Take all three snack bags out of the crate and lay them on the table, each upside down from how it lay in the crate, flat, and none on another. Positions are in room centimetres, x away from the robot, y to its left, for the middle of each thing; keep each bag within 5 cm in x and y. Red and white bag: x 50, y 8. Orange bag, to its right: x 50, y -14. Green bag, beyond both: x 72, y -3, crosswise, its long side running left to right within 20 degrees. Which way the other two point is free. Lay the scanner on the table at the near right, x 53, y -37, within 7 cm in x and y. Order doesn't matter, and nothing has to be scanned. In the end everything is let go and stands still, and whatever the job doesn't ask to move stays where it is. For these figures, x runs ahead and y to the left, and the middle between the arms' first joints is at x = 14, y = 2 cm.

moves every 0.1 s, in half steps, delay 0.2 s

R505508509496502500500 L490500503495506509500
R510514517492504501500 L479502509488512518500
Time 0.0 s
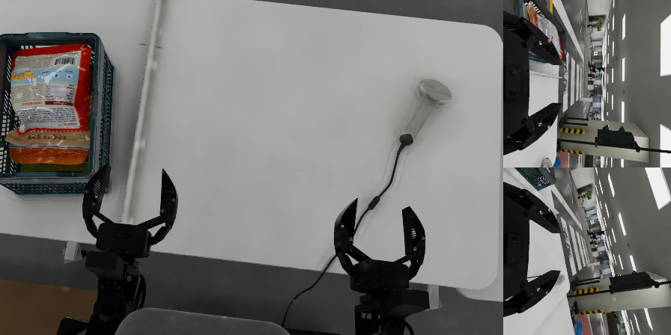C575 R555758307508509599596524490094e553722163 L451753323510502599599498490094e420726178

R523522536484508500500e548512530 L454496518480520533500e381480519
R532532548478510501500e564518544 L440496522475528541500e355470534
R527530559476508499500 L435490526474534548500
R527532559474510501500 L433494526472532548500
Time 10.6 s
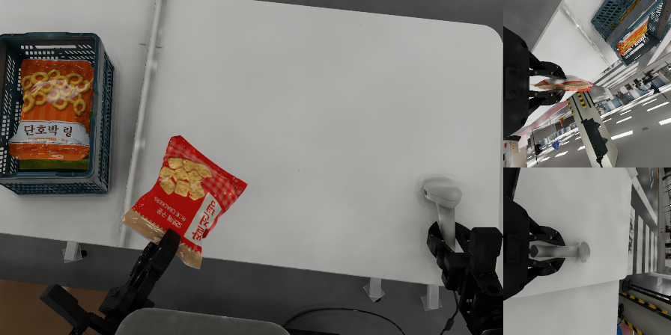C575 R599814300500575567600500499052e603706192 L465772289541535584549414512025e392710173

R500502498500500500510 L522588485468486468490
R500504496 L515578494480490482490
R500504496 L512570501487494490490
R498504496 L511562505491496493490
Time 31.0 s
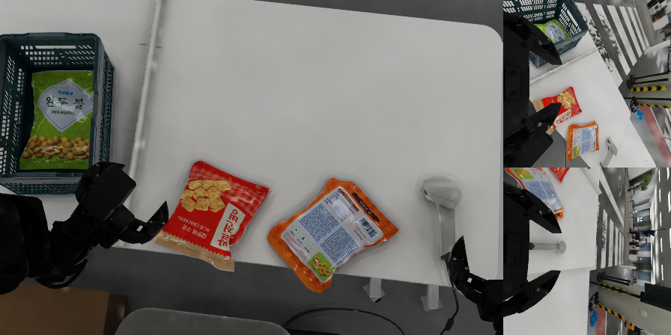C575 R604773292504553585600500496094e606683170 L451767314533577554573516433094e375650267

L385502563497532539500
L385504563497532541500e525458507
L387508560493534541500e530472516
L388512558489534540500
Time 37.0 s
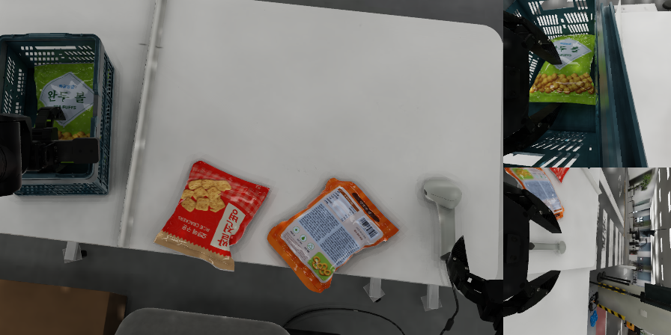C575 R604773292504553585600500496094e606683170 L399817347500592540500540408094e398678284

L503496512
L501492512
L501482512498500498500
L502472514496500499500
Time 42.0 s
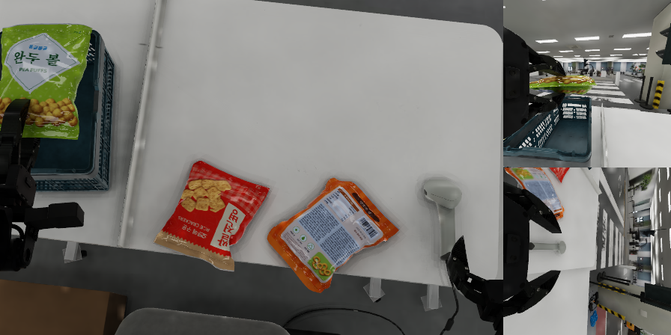C575 R604773292504553585600500496094e606683170 L406748342506521598506597478042e370657262

L580484498496528448490e473518463
L581486500491526447490
L585488502487524445490
L589490501485524445490
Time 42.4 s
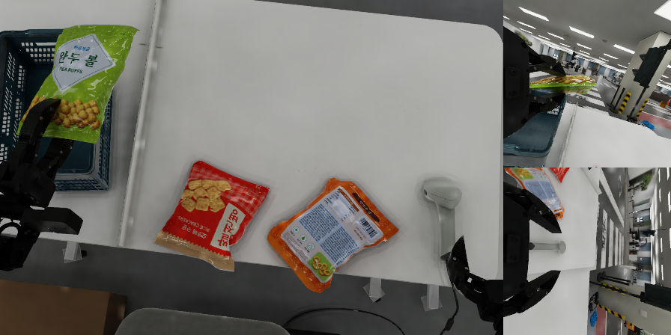C575 R604773292504553585600500496094e606683170 L424745341534518592536588470042e367659258

L589496501477524448490
L589502501472522451490
L581504502464520454490
L574510499459520459490
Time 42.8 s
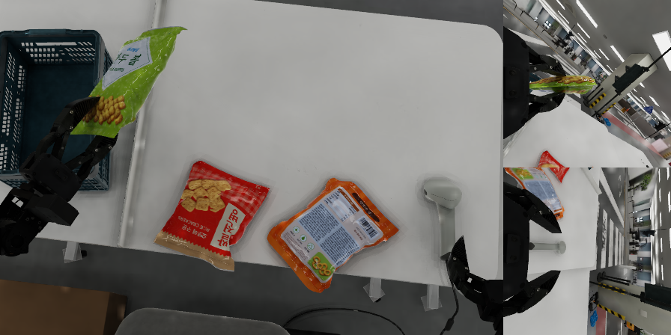C575 R604773292504553585600500496094e606683170 L441743341553515584558566452042e368664260

L564512500457518463490
L562514496453518465490
L556518497452516468490e516512516
L554520497450514468490e516512516
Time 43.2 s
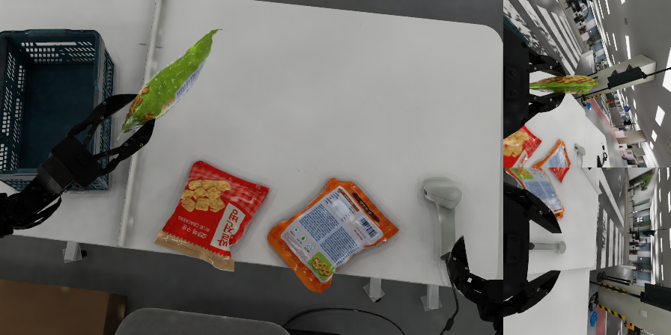C575 R604773292504553585600500496094e606683170 L456746341569521569564527428042e373668267

L554522497448512470490
L558524495448512472490
L560526495446510474490
L562530494445508477490
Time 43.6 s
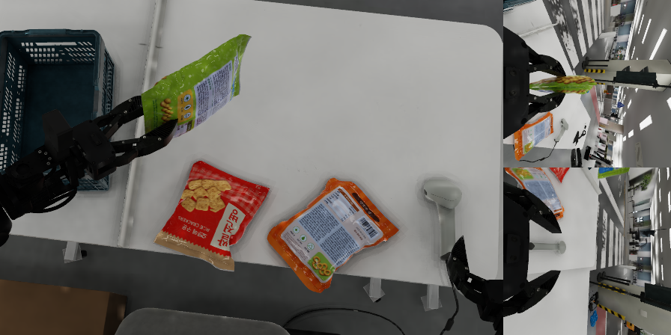C575 R604773292504553585600500496094e606683170 L467751340580528553558483421042e377669271

L564532498443500481490
L566538500442494485490
L562546498442490489490
L556552499443488493490
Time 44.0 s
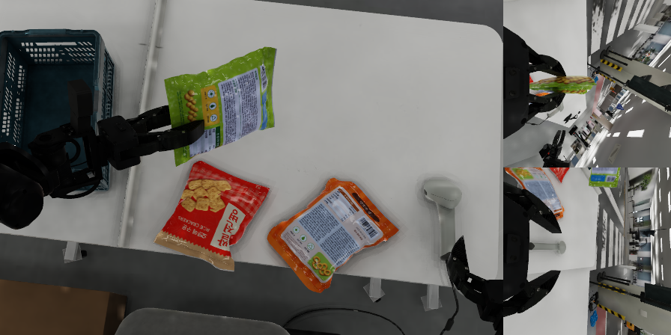C575 R604773292504553585600500496094e606683170 L480760339586535537551438440042e385671277

L550558498443486495490
L548560500443484495490
L543572503443482495490
L543582505443482495490
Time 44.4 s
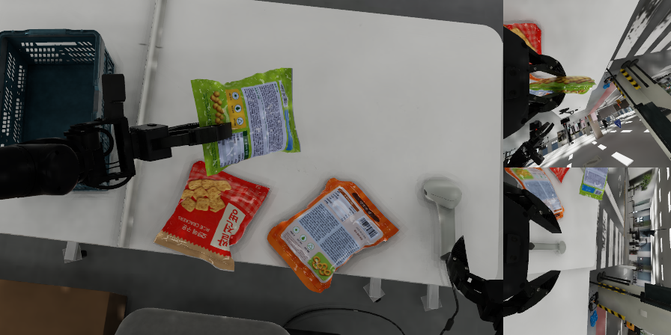C575 R604773292504553585600500496094e606683170 L491772338584546529553418479042e395675283

L531580506462486499490
L519572508480490500490e542568495
L511566507488492501490e529566488
L511560507490494501490
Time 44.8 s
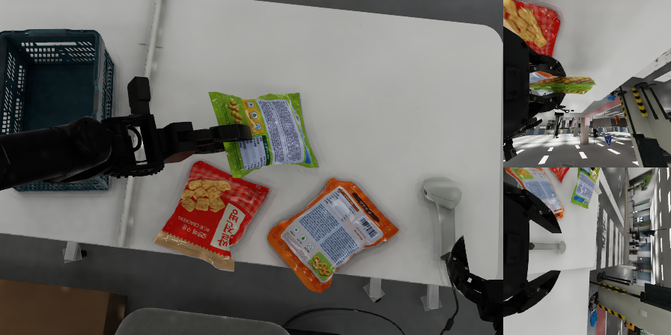C575 R604773292504553585600500496094e606683170 L497788339582553522552415509042e407685286

L509542505494496501490
L501530506
L496520502
L494514499e495512493
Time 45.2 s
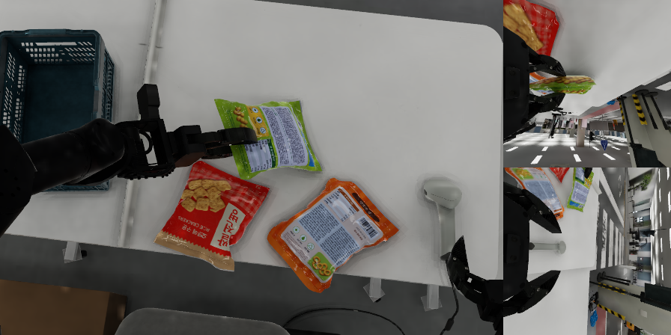C575 R604773292504553585600500496094e606683170 L500796340582553522551415514042e412693284

L512518502499498508524e505516493
L531526506497496510524
L527524523497492508528
L512514545497486506517
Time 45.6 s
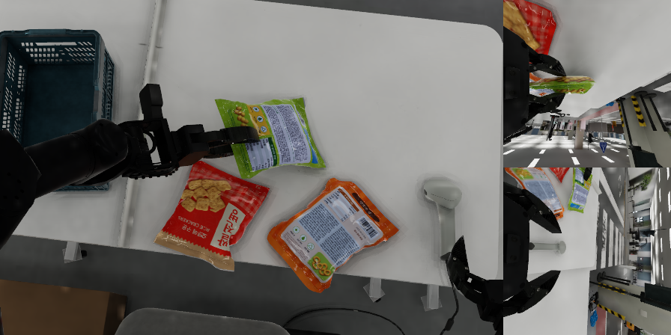C575 R604773292504553585600500496094e606683170 L501798341580556523554417515050e414695284

L495514557497482508512
L499514555499482508507e521530487
L500516552499480506506e524536483
L501516556498476500500
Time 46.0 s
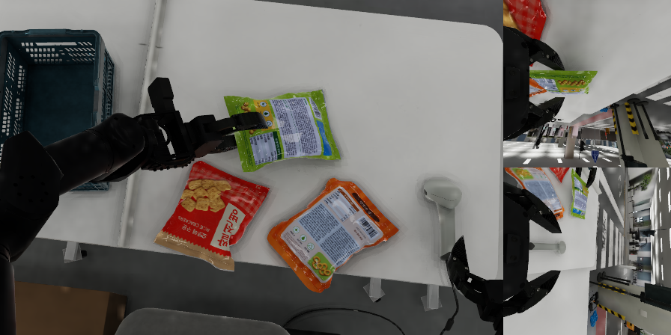C575 R604773292504553585600500496094e606683170 L503803350572563529559422522074e421700283

L492524549497476504500
L481532541497474506500
L469534530497474506500e505530479
L464536517495478507500e497530478
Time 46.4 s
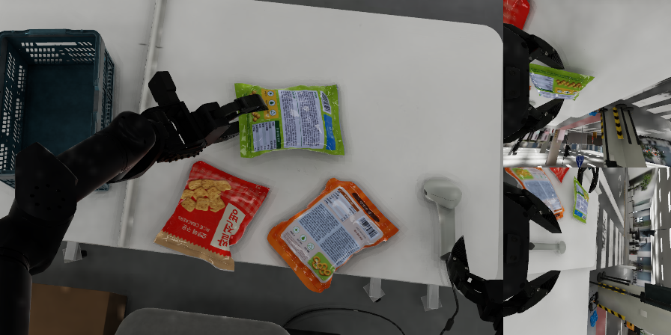C575 R604773292504553585600500496094e606683170 L502807360564565540555424534077e426705280

L475518511494484501500
L489506505
L496500502
hold
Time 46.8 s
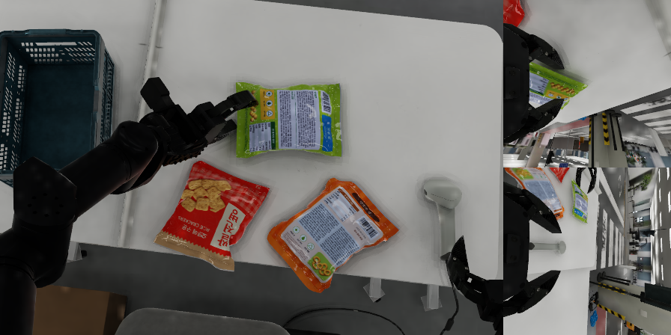C575 R604773292504553585600500496094e606683170 L498811362558568544554427542077e427709278

hold
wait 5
L490502503500498502500
L483504508499494504500
L465500510493486507500
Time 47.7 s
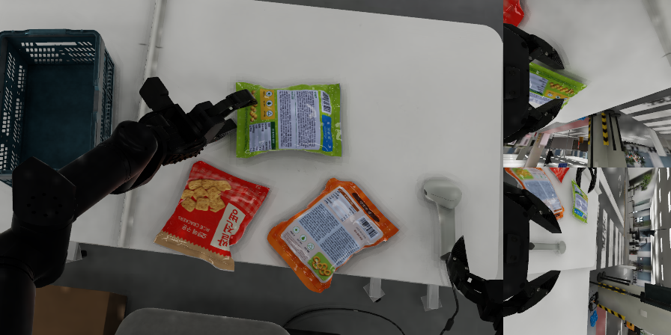C575 R604773292504553585600500496094e606683170 L497811362558568545554427542077e426708278

L453496510491482509500
L456466503495484509507e423490493
L469442490497486508507e410486487
L492412469502494502510
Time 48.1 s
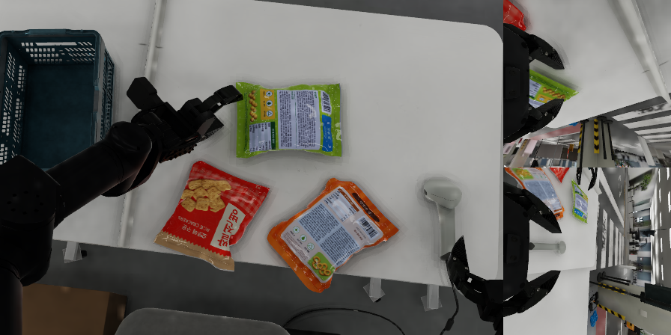C575 R604773292504553585600500496094e606683170 L486811364546575547555434552078e416706277

L508400449508506501507
L509394442514510502507
L509396442519512504505
L512402438521516504505
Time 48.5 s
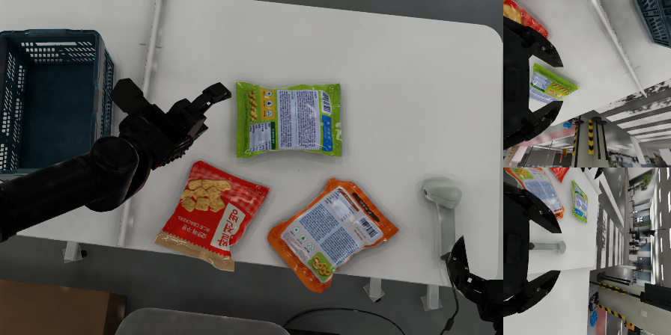C575 R604773292504553585600500496094e606683170 L483792357542574552556433549088e398701274

L511404440524516501500
L508430455520514500500
L508458465512510501500
L502480484506506501500
